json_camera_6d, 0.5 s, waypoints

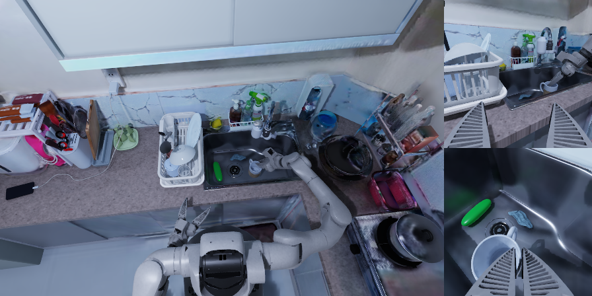R 231 98 1472, -42 9 90, 68 -62 38, 11. L -122 286 1182, 37 -63 68, 93 32 -20, 119. Camera 1462, -1 -52 -85
{"right": {"position": [0.231, 0.098, 1.472], "rotation": [-0.597, -0.776, -0.203, 0.682, -0.625, 0.380], "gripper": 0.011}, "left": {"position": [-0.122, 0.286, 1.182], "rotation": [0.092, -0.705, -0.703, 0.926, 0.320, -0.199], "gripper": 0.119}}

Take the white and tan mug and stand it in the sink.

{"right": {"position": [0.229, 0.118, 1.508], "rotation": [-0.592, -0.780, -0.206, 0.679, -0.619, 0.394], "gripper": 0.000}, "left": {"position": [-0.122, 0.288, 1.183], "rotation": [0.092, -0.709, -0.700, 0.926, 0.320, -0.202], "gripper": 0.119}}
